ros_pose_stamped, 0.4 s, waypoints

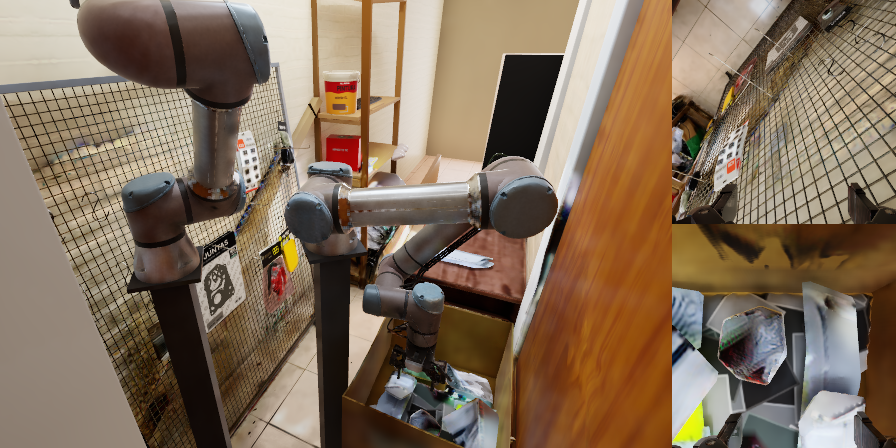R -256 -388 -134, 0 0 -100, 67 74 0, 88. L 372 140 625, 50 0 -87, 0 100 0, 87. Camera -841 14 720, 85 -25 -46, -28 -96 0
right_pose: {position: {x: -0.2557, y: -0.3875, z: -0.1338}, orientation: {x: 0.358, y: 0.934, z: -0.002, w: 0.001}}
right_gripper: {position: 0.0876}
left_pose: {position: {x: 0.3724, y: 0.1404, z: 0.6254}, orientation: {x: 0.000, y: 0.966, z: 0.001, w: 0.258}}
left_gripper: {position: 0.0870}

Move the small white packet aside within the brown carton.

right_pose: {position: {x: -0.1913, y: -0.3834, z: -0.1872}, orientation: {x: 0.350, y: 0.937, z: -0.001, w: 0.001}}
right_gripper: {position: 0.0875}
left_gripper: {position: 0.0876}
